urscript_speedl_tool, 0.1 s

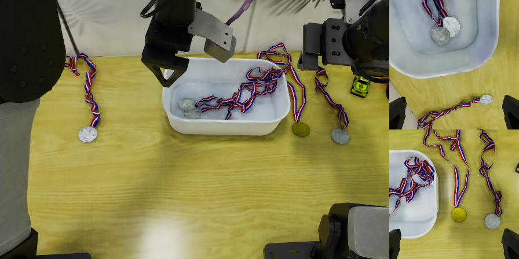R 232 385 380, -6 91 40, 100 8 -2, 89. L -27 406 405, -7 100 0, -17 -1 -98, 88. Camera 556, 2 84 55, 100 -3 0

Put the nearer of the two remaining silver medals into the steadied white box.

speedl(in_tool([-0.001, 0.002, 0.004, 0.03, -0.04, 0.01]), a=5) # right
rq_move(1) # right
speedl(in_tool([0.000, 0.000, 0.000, 0.00, 0.00, 0.00]), a=5) # left
rq_move(1) # left
